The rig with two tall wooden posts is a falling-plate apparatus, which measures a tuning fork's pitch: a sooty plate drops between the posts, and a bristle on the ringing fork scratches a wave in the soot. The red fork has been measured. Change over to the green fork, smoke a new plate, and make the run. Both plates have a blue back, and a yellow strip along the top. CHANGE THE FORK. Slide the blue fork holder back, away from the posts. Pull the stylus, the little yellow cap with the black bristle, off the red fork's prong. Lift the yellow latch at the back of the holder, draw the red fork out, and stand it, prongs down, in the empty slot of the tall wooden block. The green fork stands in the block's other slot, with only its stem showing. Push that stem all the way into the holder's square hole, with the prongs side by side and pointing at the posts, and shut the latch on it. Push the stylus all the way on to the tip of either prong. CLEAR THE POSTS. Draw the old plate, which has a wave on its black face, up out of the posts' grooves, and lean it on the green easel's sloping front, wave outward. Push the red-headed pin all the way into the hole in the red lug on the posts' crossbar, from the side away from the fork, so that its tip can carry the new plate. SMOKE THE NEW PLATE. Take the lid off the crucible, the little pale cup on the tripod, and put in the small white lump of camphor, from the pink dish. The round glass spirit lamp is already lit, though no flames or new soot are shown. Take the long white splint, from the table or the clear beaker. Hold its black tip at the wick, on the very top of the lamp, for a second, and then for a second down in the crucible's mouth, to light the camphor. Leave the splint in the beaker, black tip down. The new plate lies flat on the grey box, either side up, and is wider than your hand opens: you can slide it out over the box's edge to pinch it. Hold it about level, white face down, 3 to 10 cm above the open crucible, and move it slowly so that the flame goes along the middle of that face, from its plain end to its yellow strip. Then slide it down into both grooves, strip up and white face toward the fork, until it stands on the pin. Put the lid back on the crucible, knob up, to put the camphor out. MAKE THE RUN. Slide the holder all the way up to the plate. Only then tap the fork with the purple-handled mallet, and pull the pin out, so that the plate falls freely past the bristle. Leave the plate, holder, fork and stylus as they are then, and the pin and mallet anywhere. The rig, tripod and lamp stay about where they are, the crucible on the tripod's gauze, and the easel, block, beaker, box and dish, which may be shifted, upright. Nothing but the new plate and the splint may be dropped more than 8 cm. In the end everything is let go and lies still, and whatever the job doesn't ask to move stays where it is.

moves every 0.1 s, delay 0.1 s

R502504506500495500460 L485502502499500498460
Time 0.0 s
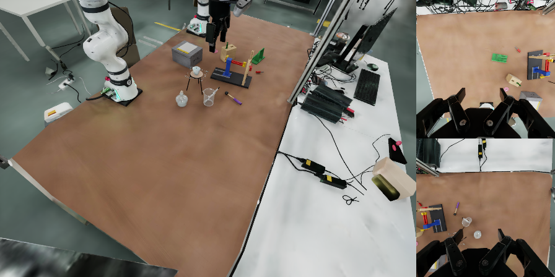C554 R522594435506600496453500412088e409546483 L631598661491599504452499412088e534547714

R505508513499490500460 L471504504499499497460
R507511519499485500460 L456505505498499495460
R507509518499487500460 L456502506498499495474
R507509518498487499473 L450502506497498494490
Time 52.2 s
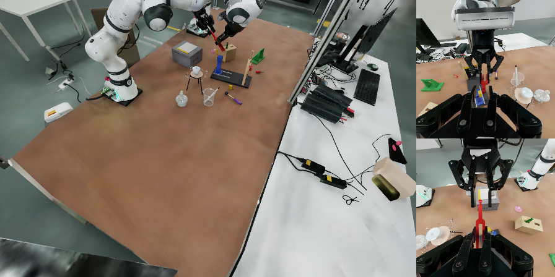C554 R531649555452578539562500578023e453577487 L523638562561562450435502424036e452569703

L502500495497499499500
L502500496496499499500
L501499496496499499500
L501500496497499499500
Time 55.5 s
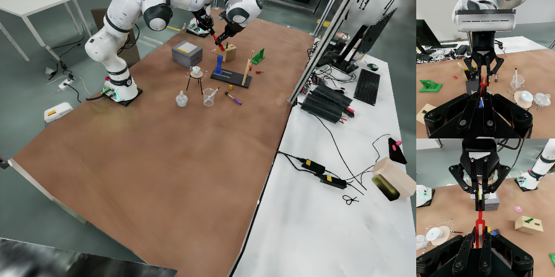C554 R531649555452578539562500578023e453577487 L523638561562559449436500423010e450572702

R500500500500500500535
R500500500500500500535
R500500500500500500527
R500500500500500500514
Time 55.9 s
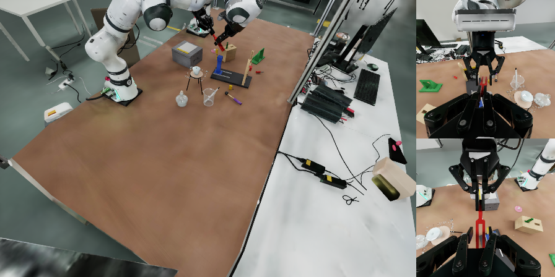C554 R531649555452578539562500578056e453577487 L523638561562559449436500423010e450572702

hold
hold
hold
hold
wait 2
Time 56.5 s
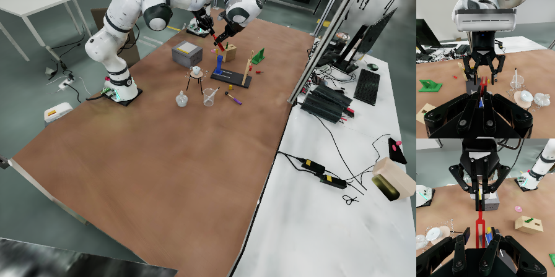C554 R531649555452578539562500578058e453577487 L523638561562559449436500423010e451571702

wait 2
R507489495
R513479489
R519468485
R525462483
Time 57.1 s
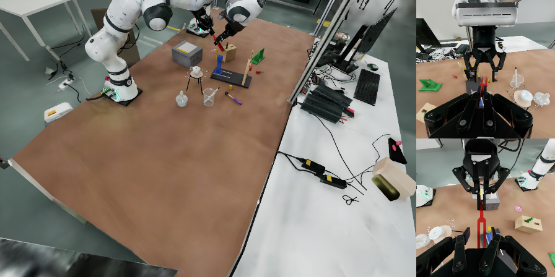C554 R532645552452579538562500578058e453577488 L523638561562560449436499423010e451571702

R522473490 L509496511504501502490
R517488498 L518493523509502506490
R512502504502502502500 L525490534513503509490
R508508506501502503500 L519494528512504509490
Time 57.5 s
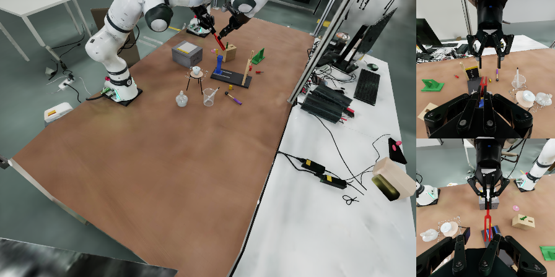C554 R536637548453580538561499579058e455579489 L529635566560564452437502422010e455566705

R507508505501502503500 L517501530513505511490
R507505505 L517507532514506511490
R507502504 L521507535515506511490
R507499502 L523506537515507511490
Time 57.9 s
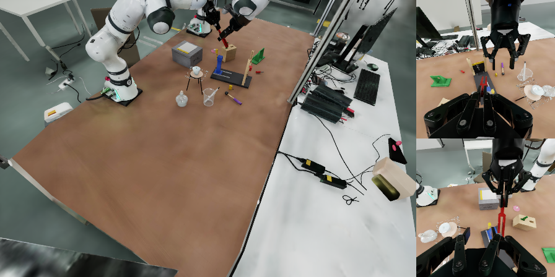C554 R536640550451578538562500579058e456582489 L536636577551576460434504425010e467556711

R506496500 L523506537514507512490
R503495499 L523507536514508512490
R501495499 L523507534514508512490
R499497500 L523507533513508512490
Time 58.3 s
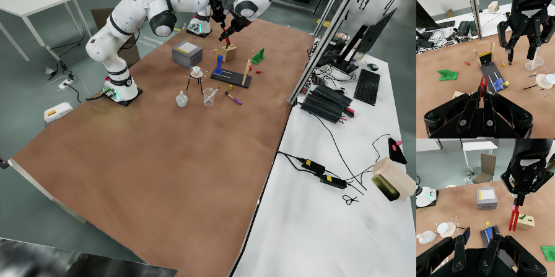C554 R538639549452578539563500578058e458584490 L543639589541586468431507428010e477549715

R498499501 L522505531512507513490
R497500501 L522504530511507513490
R498500500 L522503529510507513490
R498501500 L522502529510506512490
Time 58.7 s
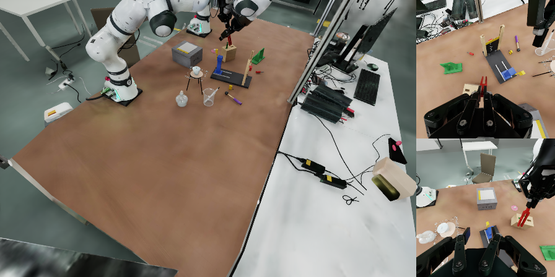C554 R538638550452578540563499578058e458584490 L552644601527594480426507433010e487546718

R498501499 L515498517506505508490
R498501499 L515498516506505508490
R498501499 L516499517506505509490
R498501499 L519500521507506511490
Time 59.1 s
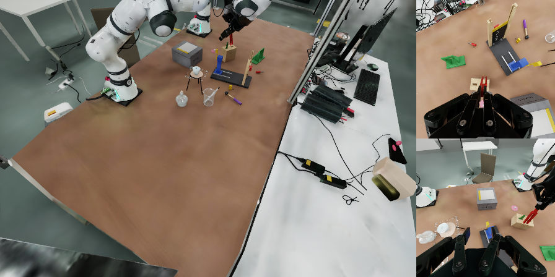C554 R538639550452578539563500578058e458584490 L557649611517598489423506437010e493544718

L517496514505505509490
L516497508503504508490
L513496503502504507490
R500498499 L512495501502503506490
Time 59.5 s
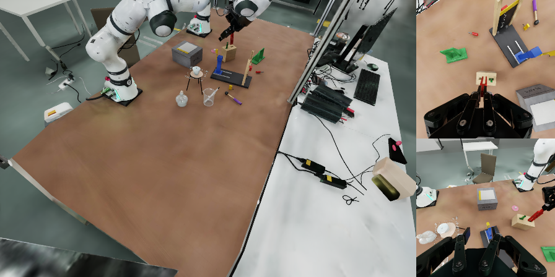C554 R537639550451578539563500578058e457584490 L562654620508600496420504440010e498543717

L512493500501503506490
L513491498501503504490
L513489497500502503490
L513488496500502503490
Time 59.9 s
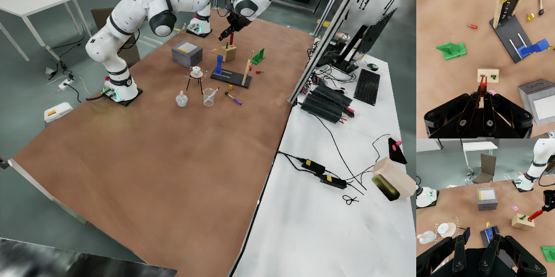C554 R537638549451578539563500578058e457583489 L563657622503600499419502442010e501543716

L514487496
L515487495500502502490
L515487495
L514486494
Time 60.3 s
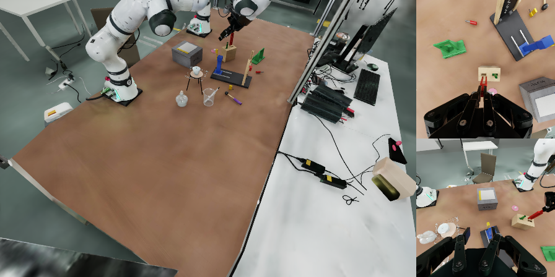C554 R537639550452578539563500578058e457583489 L564658624500600501418500442010e503543715

L513484492
L512483492
L511482491
L511482491
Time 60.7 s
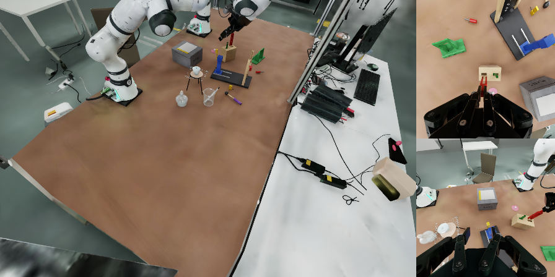C554 R537639550452578539563500578058e457583489 L565659625499600501418500442010e504543715

L511482491
L510484492
L507489495
L503495498
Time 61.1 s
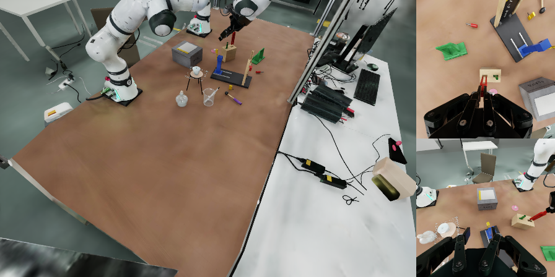C554 R537639550452578539563500578058e457583489 L568654623500600499418499443010e504543715

hold
L498502500
L498502501
L499502501
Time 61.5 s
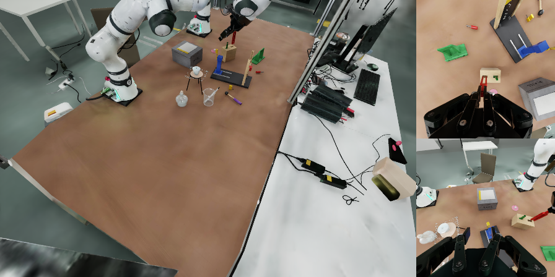C554 R537639550452578539563500578058e457583489 L567654622500600499418499443010e504543715

L500501502
L501501502
L501501502
L500501502
L500501501
hold
L500504501
L499507501
L499507500
L500508498
